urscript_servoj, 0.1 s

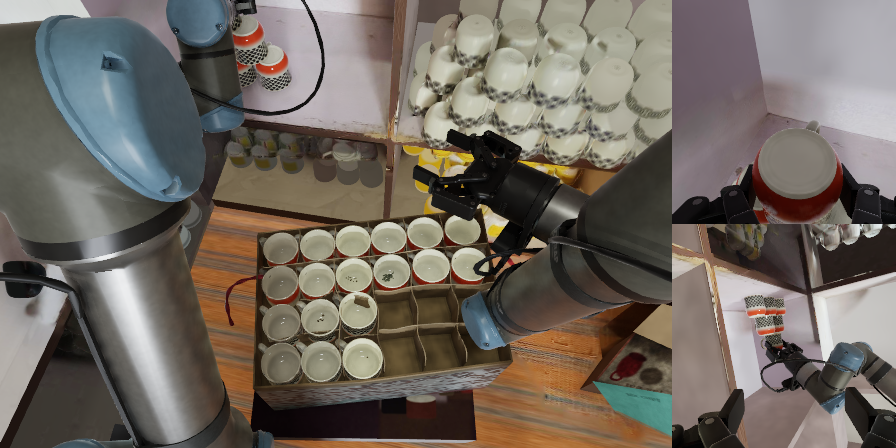R joints -63 -128 -135 77 122 186, 485 -51 185, 50 86 -11, -84 52 15, 88. L joints -80 -123 -102 8 97 -2, 788 343 174, 78 25 -57, 28 -96 -4, 68. Camera 74 -1 756, 44 11 -89, 12 -99 -6
servoj([-1.1042, -2.2390, -2.3512, 1.3427, 2.1224, 3.2408]) # right
rq_move(0) # right
servoj([-1.3928, -2.1382, -1.7783, 0.1382, 1.6934, -0.0358]) # left
rq_move(57) # left

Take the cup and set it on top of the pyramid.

servoj([-1.3929, -2.1427, -1.7779, 0.1359, 1.6937, -0.0356]) # left
rq_move(156) # left
